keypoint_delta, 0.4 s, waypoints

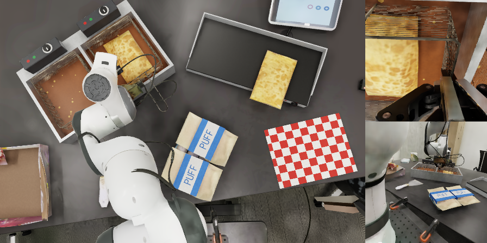R -323 970 301, -22 90 37, -82 4 -58, 5. Camera 1072, -5 99 13, 100 5 0

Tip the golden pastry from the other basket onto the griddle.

R501420501497500497505499502
